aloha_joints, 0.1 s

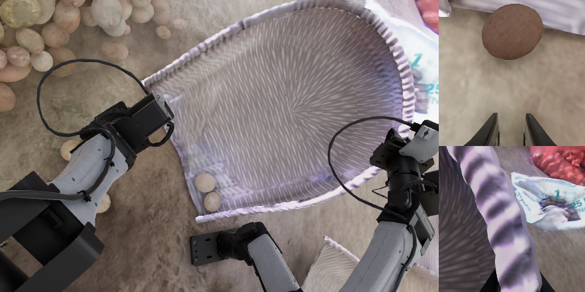R joints -54 55 62 -26 -12 -34, 223 -560 350, 71 -63 -33, -45 -76 47, 21. L joints -52 118 69 -6 2 4, 295 -78 22, 32 -47 -82, -84 -55 -1, 20. Camera 156 194 721, 10 -58 -80, -9 -81 58
[-0.904, 2.059, 1.202, -0.109, 0.042, 0.072, 0.20, -0.943, 0.966, 1.074, -0.448, -0.210, -0.597, 0.22]

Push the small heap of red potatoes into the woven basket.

[-0.899, 2.121, 1.267, -0.070, 0.070, 0.090, 0.19, -0.938, 0.961, 1.067, -0.454, -0.215, -0.611, 0.00]
